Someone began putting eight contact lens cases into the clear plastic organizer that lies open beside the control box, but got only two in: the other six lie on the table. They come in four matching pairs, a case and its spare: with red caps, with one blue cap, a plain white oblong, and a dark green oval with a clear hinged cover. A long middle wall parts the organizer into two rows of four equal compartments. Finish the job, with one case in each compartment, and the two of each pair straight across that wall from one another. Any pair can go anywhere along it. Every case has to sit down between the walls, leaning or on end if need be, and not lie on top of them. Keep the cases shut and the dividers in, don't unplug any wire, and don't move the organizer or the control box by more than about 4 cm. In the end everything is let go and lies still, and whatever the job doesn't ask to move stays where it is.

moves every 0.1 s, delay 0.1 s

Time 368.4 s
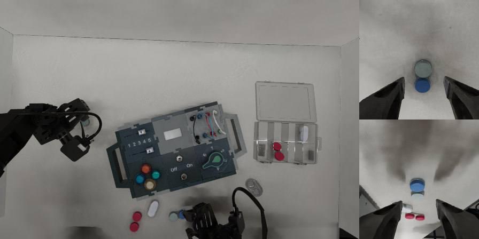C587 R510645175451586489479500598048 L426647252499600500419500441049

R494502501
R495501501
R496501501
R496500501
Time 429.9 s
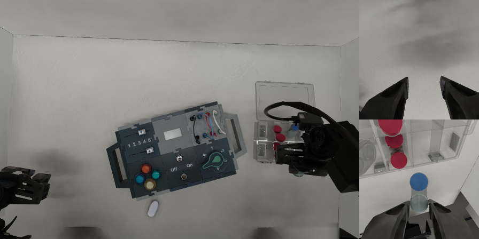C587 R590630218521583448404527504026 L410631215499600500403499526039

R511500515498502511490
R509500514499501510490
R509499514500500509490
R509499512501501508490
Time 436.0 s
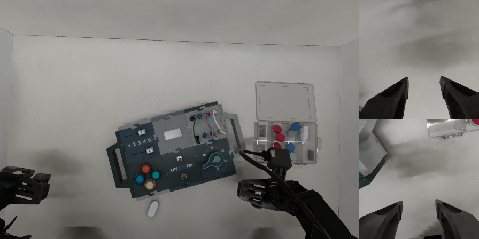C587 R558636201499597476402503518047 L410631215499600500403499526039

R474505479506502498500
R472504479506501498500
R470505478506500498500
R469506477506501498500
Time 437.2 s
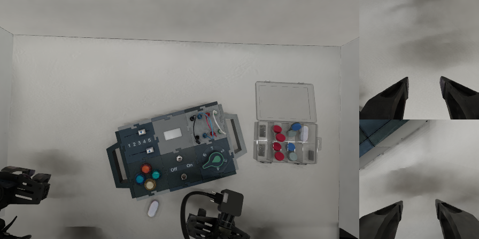C587 R527638184503600500405503530047 L410631215499600500403499526039

R465508487508500497500
R462508488508500497500
R462508488508499497500
R473507492506499498500
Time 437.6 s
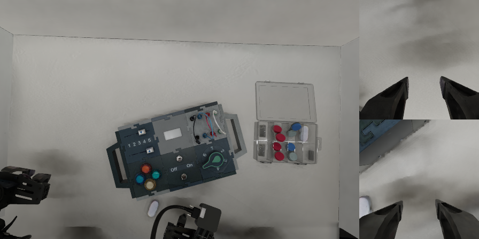C587 R514640180505599510406502534047 L410631215499600500403499526039

R473507493506499498500
R468508495507501497500
R466509493508500496500
R466509495508499497500
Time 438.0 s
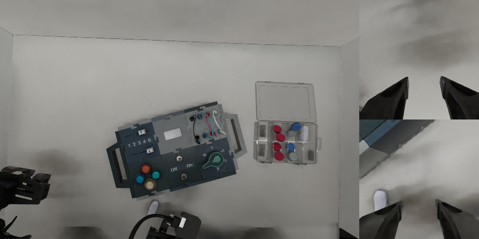C587 R503642178507598517407501536047 L410631215499600500403499526039

R469509499507499497500
R474508501506500497500
R478507501506500498500
R482505500505500498500
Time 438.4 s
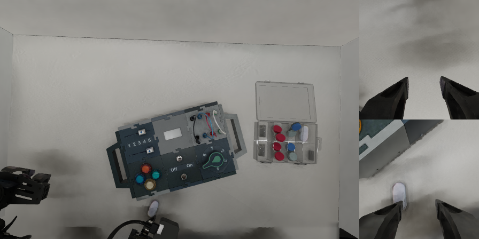C587 R493644177510596525408500538047 L410631215499600500403499526039

R486504501504499498500
R489504502503499498500
R491504502
R491503501502499499500
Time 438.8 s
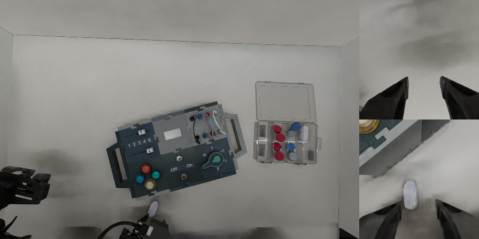C587 R488645177512595528408500539047 L410631215499600500403499526039

R491503501503499500500
R492503501503499499500
R493503501
R496502500
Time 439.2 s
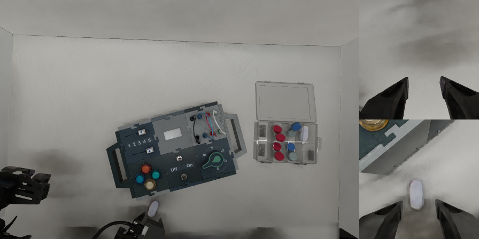C587 R485646178512595530408499540047 L410631215499600500403499526039

R498501499
hold
hold
hold
hold
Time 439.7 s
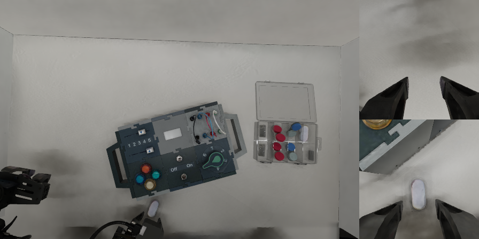C587 R484646178512594531408499539047 L410631215499600500403499526039

hold
hold
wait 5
R500509501500498500500
R500519501500496500500
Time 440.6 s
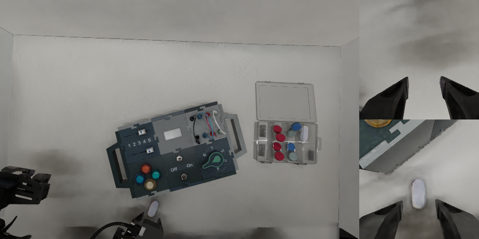C587 R484647178512594532408499538047 L410631215499600500403499526039

R501523500500496500500
R502524500
R504516499
R505508499
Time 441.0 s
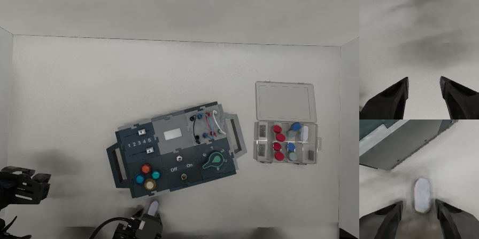C587 R483653178510594532406498535047 L410631215499600500403499526039

R504503500
R505502500
R504502499
R505502499
R504502500500500499465
R503502500500500499465
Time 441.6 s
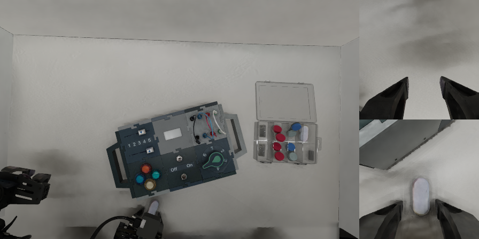C587 R483654178510594532406499535041 L410631215499600500403499526039

R502500500500500500477
R501500500500500500490
R501500500500500500490
R500499500500500500490
R501494499
R502487500
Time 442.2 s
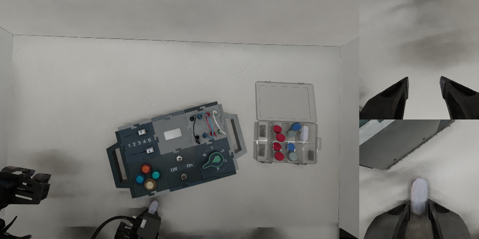C587 R484655178511594532406499534023 L410631215499600500403499526039

R516482504497499501490
R525477506494498502490
R525480509494499503490
R529483512493500503490
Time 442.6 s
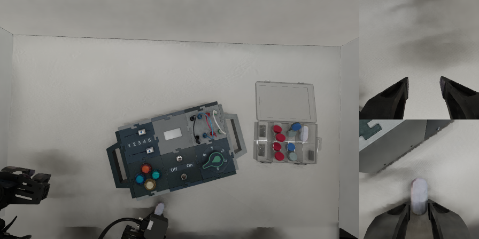C587 R490650178510595528405500532023 L410631215499600500403499526039

R532485510493499503490
R535484511492498503490
R537486512492499503490
R538487513492499503490
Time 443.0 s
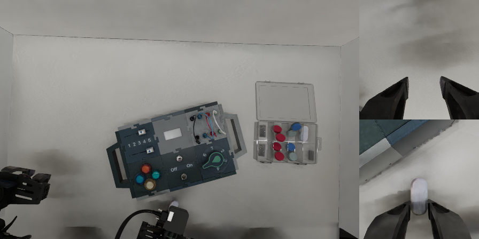C587 R502645182508598520404501530022 L410631215499600500403499526039

R530490510494499502490
R530491510494499502490
R533491510493498502490
R525494509495500501490
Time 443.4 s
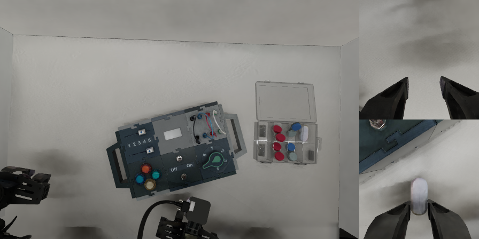C587 R514641185505599512403502526022 L410631215499600500403499526039

R526494510494501502490
R530493509493499502490
R538492513492499502490
R540492514492500502490
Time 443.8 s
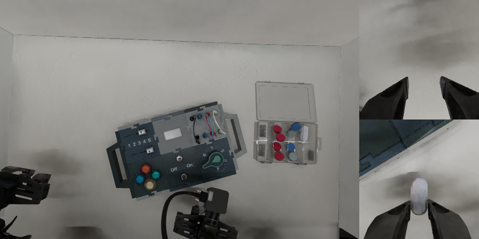C587 R524638189503600504403502523022 L410631215499600500403499526039

R539493512492500502490
R539493512492500502490
R527496507494500501490
R526496508494500501490
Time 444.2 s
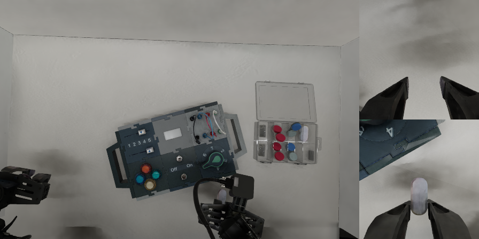C587 R538636194502600495402503521022 L410631215499600500403499526039

R529496509493498501490
R527496510494500501490
R528496512494501501490
R530495513493499502490
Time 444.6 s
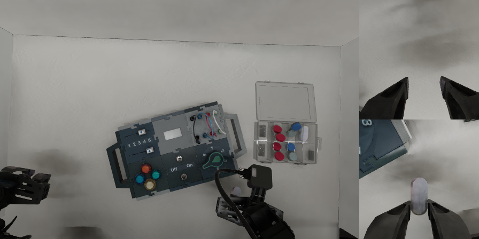C587 R547634196502599487402504519022 L410631215499600500403499526039

R529494516494499502490
R532495517494500502490
R533495518493499502490
R537495519492499502490
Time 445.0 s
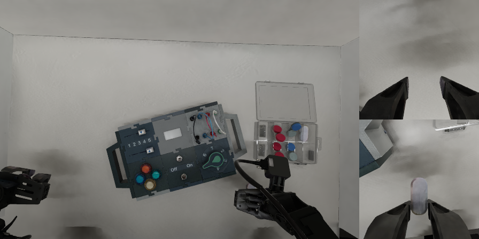C587 R558632199500598479401504516022 L410631215499600500403499526039

R525497514495500502490
R525498514495499502490
R529497517494498502490
R537497520492498502490
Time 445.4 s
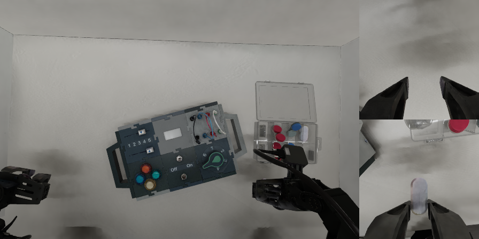C587 R568631203499596472401503513022 L410631215499600500403499526039

R529498517495500501490
R528499516495499501490
R531498519494498502490
R537498521493498502490
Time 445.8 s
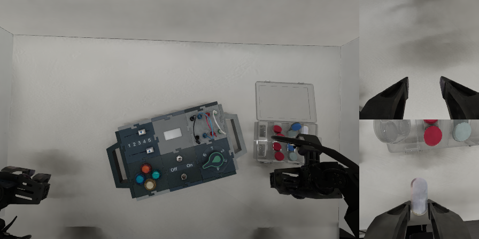C587 R579630208499593464401503511022 L410631215499600500403499526039

R529499517495499501490
R528500518495499502490
R531501520494498502490
R538501522493498502490
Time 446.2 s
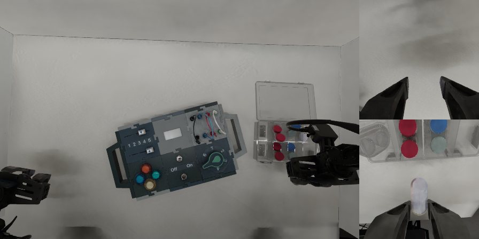C587 R589630213498590456400502508022 L410631215499600500403499526039

R529500517495499501490
R525501517496499501490
R523502518496499502490
R523502518497499502490
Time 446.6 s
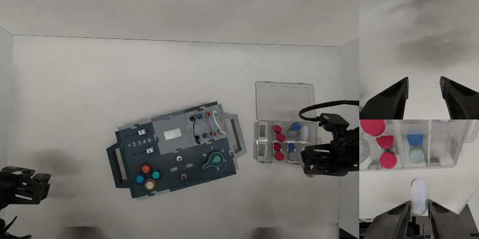C587 R599631218498586449400502506022 L410631215499600500403499526039

R521502515497499501490
R517501513
R511500509
R509500509500500501490
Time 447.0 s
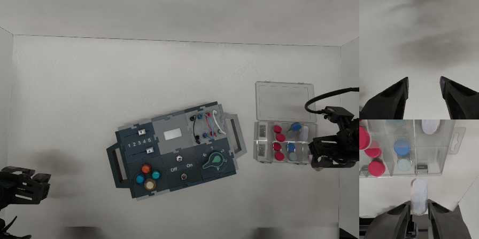C587 R605632222498584445400501505022 L410631215499600500403499526039

R509500509499500501490
R509501509
R510501509500500501490
R509501510500499501490
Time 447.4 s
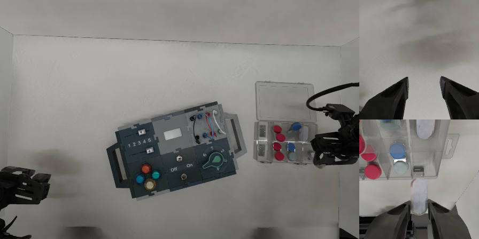C587 R607633224498583444400501504022 L410631215499600500403499526039

R510501509
R507500507
R506498506
R504498505
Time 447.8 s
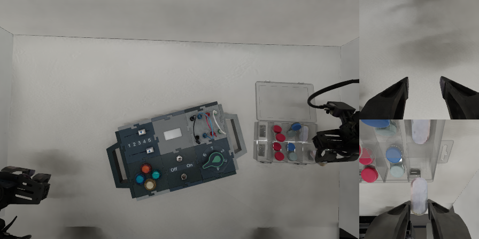C587 R608633225498582443400501504022 L410631215499600500403499526039

R504498505
R504499504
R503498504
R502499504
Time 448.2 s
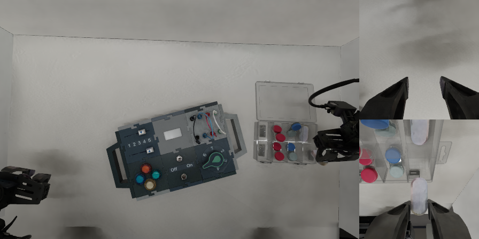C587 R609633226498582443400500504022 L410631215499600500403499526039

R502499502
hold
hold
hold
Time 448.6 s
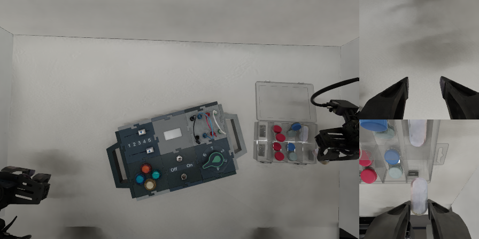C587 R610633226498583444400500504022 L410631215499600500403499526039

hold
R499508501
R499515502499500501490
R500519504
R500521505
R500521505
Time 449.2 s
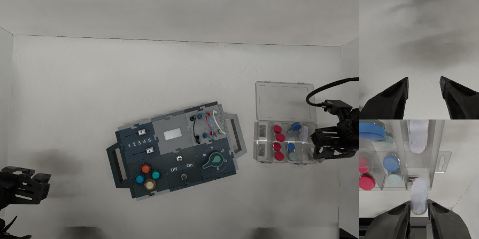C587 R610638227498582443400500504022 L410631215499600500403499526039

R499521505
R500513503
R499506502
R499501502
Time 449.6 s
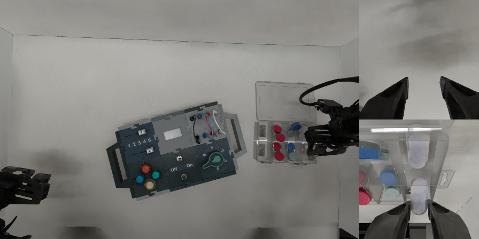C587 R610644228497582443400499503022 L410631215499600500403499526039

hold
R499500501500501499514
R499500501500501499510
R499499501500500499506
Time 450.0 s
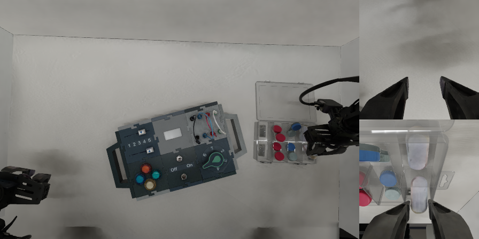C587 R610644228497582443400499504028 L410631215499600500403499526039

hold
hold
hold
R500495500
